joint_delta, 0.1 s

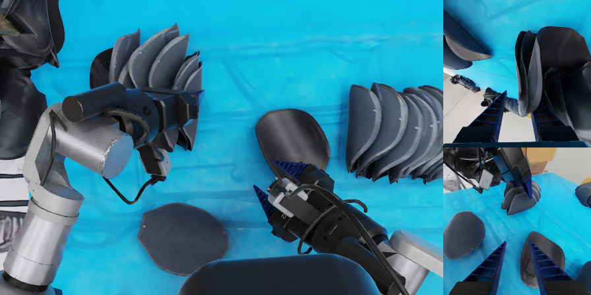R joints 4 -52 42 -134 -3 33 -77, 289 -73 102, 61 58 -54, 75 -64 18, 50. L joints -24 21 -16 -100 41 69 -107, 445 48 88, 37 -50 -78, 27 87 -42, 46. Camera 146 13 1132, 19 -1 -98, -7 -100 0

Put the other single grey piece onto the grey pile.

R500497502500499496499504 L500501500500500500500495
